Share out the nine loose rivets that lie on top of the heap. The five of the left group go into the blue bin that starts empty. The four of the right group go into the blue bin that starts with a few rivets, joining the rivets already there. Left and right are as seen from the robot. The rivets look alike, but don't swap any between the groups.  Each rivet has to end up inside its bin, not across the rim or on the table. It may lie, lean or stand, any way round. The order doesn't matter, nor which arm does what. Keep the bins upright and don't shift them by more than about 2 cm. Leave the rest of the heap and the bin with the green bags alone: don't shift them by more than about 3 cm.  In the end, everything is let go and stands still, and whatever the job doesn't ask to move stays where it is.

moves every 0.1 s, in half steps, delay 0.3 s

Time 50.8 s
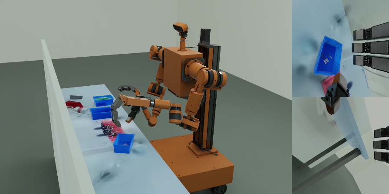C520 R456731865414537465537497407114e537717886 L472679644493599488446486417051e558705707 E500523

hold
hold
hold
hold
hold
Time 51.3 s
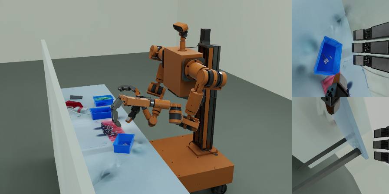C520 R456731865414537465537497407114e537717885 L472679644493599488446486417051e558705707 E500523

hold
hold
hold
hold
hold
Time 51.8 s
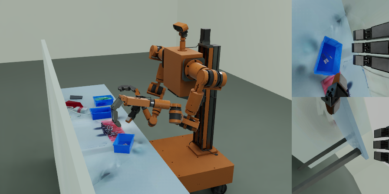C520 R456731865414537465537497407114e537717885 L472679644494599488446486417051e558705707 E500523

done
